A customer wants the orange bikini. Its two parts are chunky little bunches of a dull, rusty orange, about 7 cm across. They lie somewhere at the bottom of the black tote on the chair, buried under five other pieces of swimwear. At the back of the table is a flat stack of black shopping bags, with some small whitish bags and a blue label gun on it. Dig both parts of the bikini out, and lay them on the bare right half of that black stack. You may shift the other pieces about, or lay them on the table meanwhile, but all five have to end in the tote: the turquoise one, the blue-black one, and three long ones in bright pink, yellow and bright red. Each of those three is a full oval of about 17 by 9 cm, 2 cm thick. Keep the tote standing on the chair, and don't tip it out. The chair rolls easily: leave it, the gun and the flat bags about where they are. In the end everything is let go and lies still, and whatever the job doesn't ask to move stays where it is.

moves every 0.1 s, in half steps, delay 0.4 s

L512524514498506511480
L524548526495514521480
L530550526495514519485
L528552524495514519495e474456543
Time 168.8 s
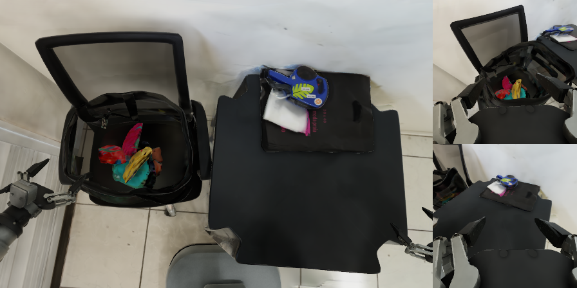C578 R638673241467558574592502539101e635644099 L416671271530558576592501462101e399637125

L529558528494516523500e472452553
L526552522493514521500
L526552522495512519500
L528558526496514523500
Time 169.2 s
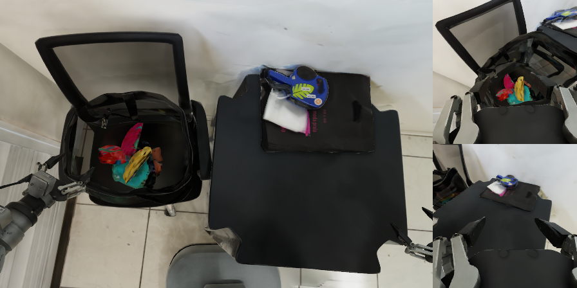C578 R638673241467558574592502539101e635644099 L420680277528563572588514454081e395632132

L528554522495514519500
L527554518493514519500
L525562518494514523500
L527554514495512519500
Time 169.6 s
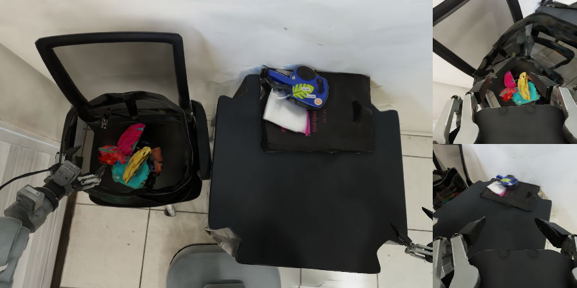C578 R638673241467558574592502539101e635644099 L426690283524570567579526445081e391626143

L524558508493512519500
L524564510490512524500
L523550506491508518500
L521546503484496513500
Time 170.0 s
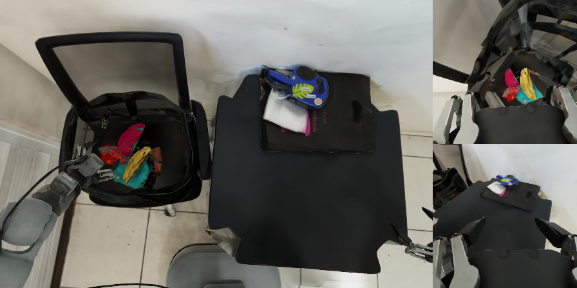C578 R638673241467558574592502539101e635644099 L431700287520575563569535437081e389622156

L518554499474486512500
L526556500470486515500
L520556501470484515500
L512548500472486517500
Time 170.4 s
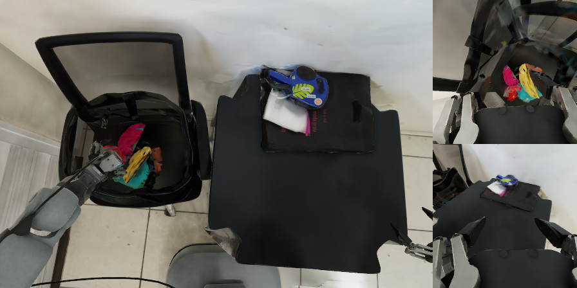C578 R638673241467558574592502539101e635644099 L435711288511582556563538432081e389617171

L500538500478490518500
L500534498482490513500
L498518498489494508500e543458556
L496514501493496505500e537466545
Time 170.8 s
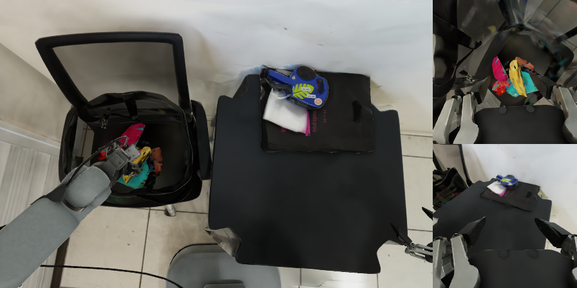C578 R638673241467558574592502539101e635644099 L442722288498593537568528432081e395607194

L498516498491494506500
L500516500491496507500
L502516500493496505500
L504516497492496503500e545472541
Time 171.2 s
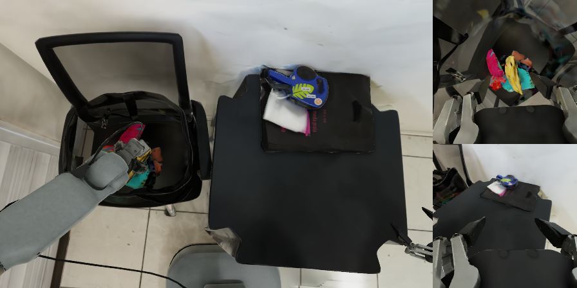C578 R638673241467558574592502539101e635644099 L442727287492596527570525433081e405598210

L504514497492496503500e554464544
L496510501493498507500
L494508501497498505500
L498506500e525486516
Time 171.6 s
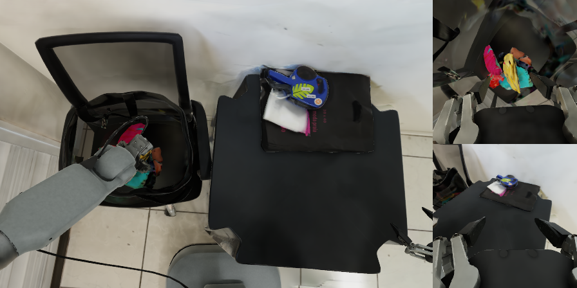C578 R638673241467558574592502539101e635644099 L444731286488597521572523434081e411595217

Le520484513
L496498501
hold
hold
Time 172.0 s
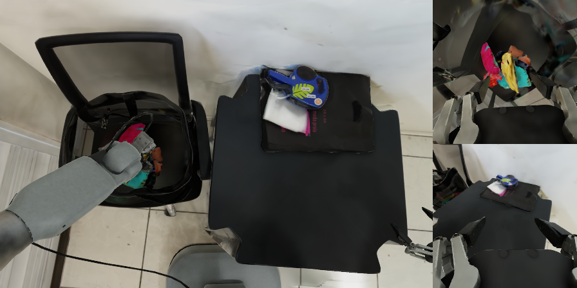C578 R638673241467558574592502539101e635644099 L444732286486597518572522435081e417591222

hold
hold
L501526506494496511476
L504554512487492520476
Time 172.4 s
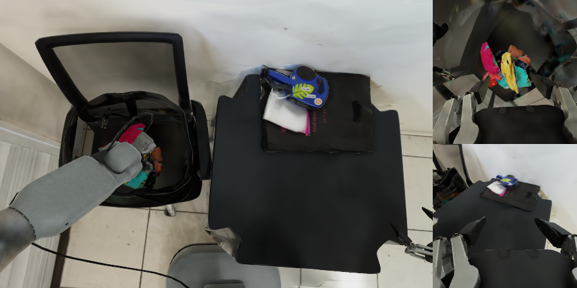C578 R638673241467558574592502539101e635644099 L444732286485597518572523434081e421591225

L506568513487494520482e598534584
L498562511492494515494e590528567
L487546508494496513500
L484538503497498507500
L488532502e540510522
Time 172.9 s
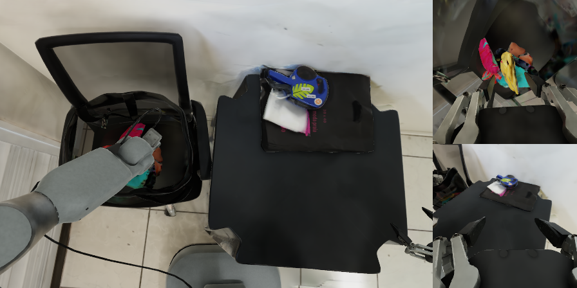C578 R638673241467558574592502539101e635644099 L445740287475596510573526436059e429594232

L489528498e548502521
L486520500
L488518500
L494518499e534504513
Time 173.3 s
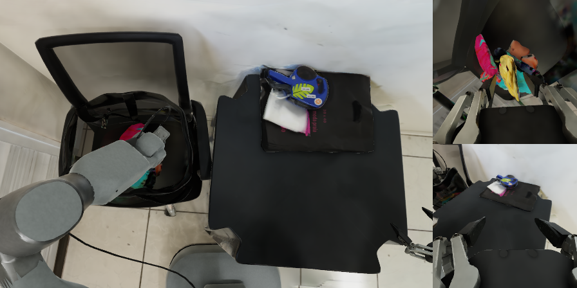C578 R638673241467558574592502539101e635644099 L443748289471595508573528437057e440598240

L496518499e541502516
L490514500
L489514498
L497510496
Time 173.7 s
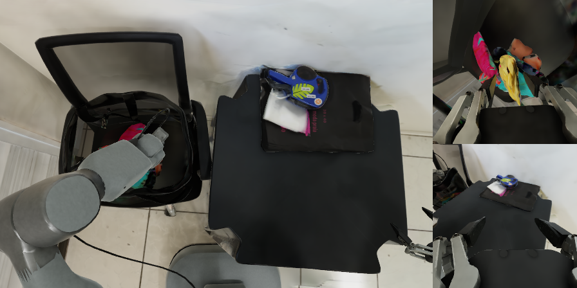C578 R638673241467558574592502539101e635644099 L442752289471595508573528437057e445599243

L500506498e513502504
Le513500504
hold
hold
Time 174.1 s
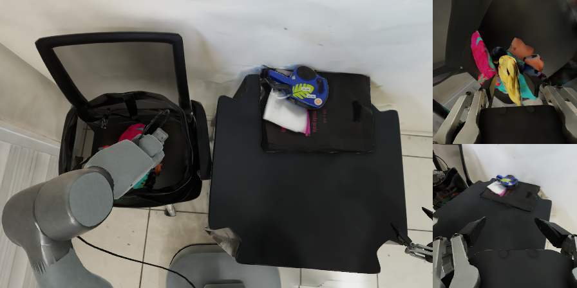C578 R638673241467558574592502539101e635644099 L441754289470595508572529437057e450600245

hold
hold
hold
L500500500500500500460
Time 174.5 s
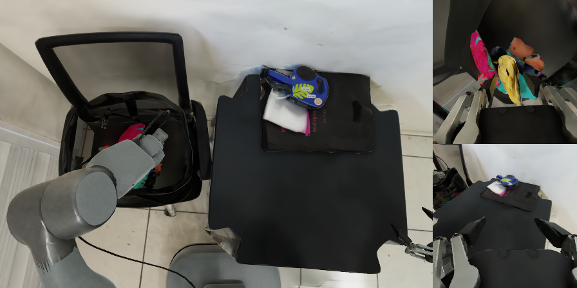C578 R638673241467558574592502539101e635644099 L441754289470595508572528437057e451600245

L500500500500500500460
L500500500500500500460
L498500500500500500472
L498498500500500500478e517496503
L498498500500500500478e519496505
L485474504500502502478
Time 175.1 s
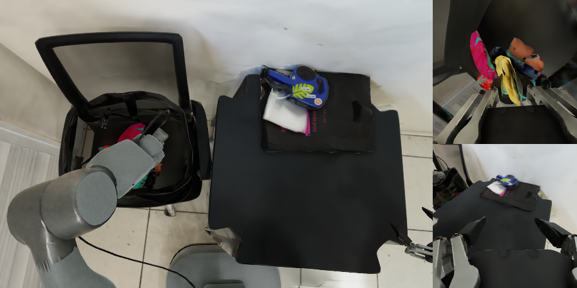C578 R638673241467558574592502539101e635644099 L441754289470595508572528437023e451600245

L475454508
L469442511
L469442509
L481464505
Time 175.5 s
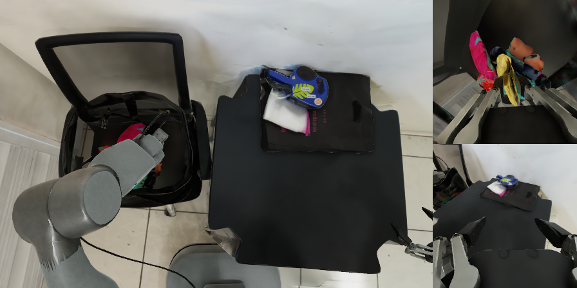C578 R638673241467558574592502539101e635644099 L440753289470595508572528436023e452598245

L494486501
L503500495
hold
hold
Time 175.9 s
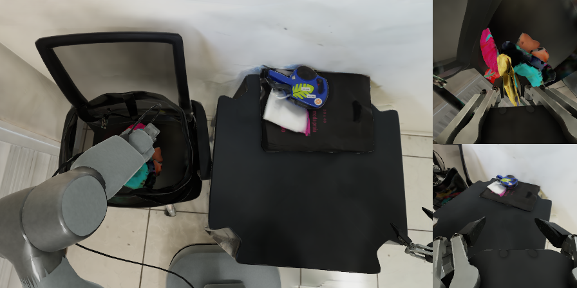C578 R638673241467558574592502539101e635644099 L434743291469595509572529436023e450592242

hold
hold
hold
hold
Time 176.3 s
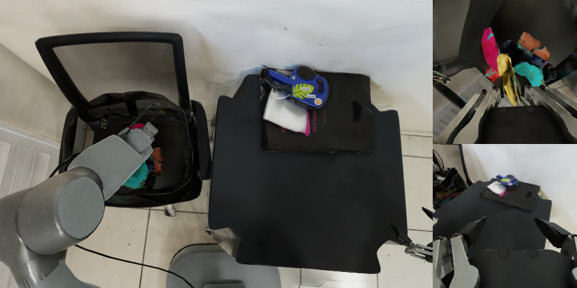C578 R638673241467558574592502539101e635644099 L434743291469595508572529436023e450591242

hold
L471502511505500507490
L440506520511500517490
L445508513508500515490
L455522507508500515490
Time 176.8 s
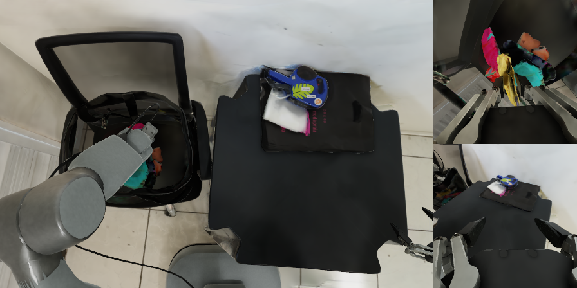C578 R638673241467558574592502539101e635644099 L435743291470595508572529436023e450591242

L456528513513500518490
L460532506508502515490
L476532504506502511490
L485528504506500509490
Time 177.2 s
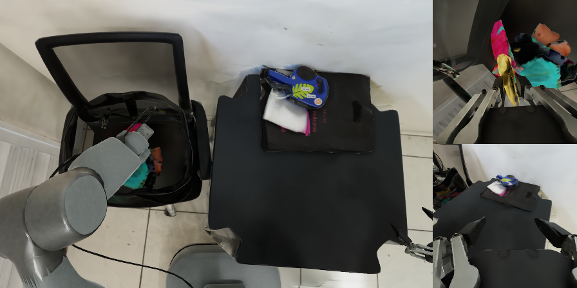C578 R638673241467558574592502539101e635644099 L425744295460590516568541439023e450594243

L494530501503500506490
L496524503503500504490
L496520503503500504490
L496518503503500504490
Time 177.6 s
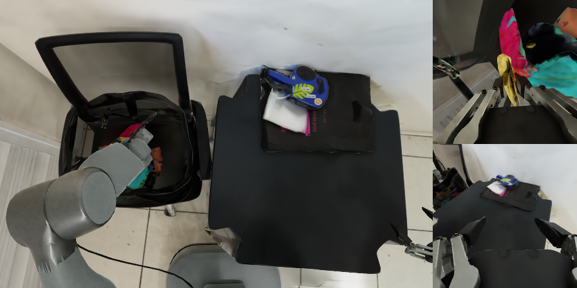C578 R638673241467558574592502539101e635644099 L419750296452585521563550441023e452600245

L496516503503500504490
L498516502503502504490e490522502
L498516502503502504490e488522500
L498512498
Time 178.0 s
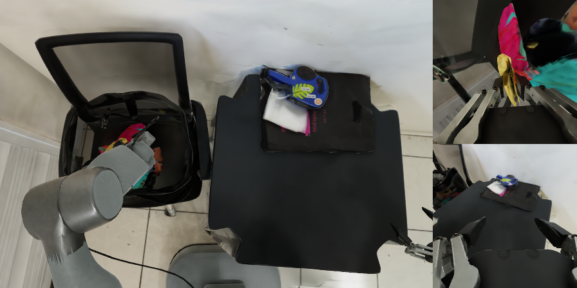C578 R638673241467558574592502539101e635644099 L418753296449583522562553442023e452605246

L498506498
hold
hold
hold
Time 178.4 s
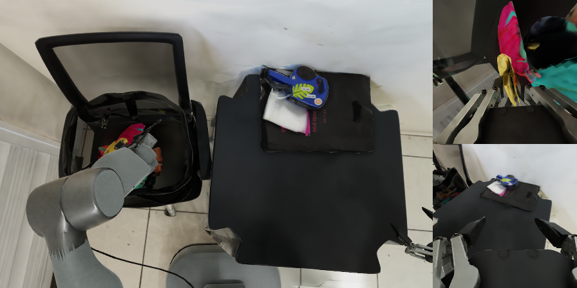C578 R638673241467558574592502539101e635644099 L418756297448582524560555443023e451608247

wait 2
L502498500500500500540
L502496500500500500540
L523468490500500500540
L544438481500500500534
L565436486497504492520
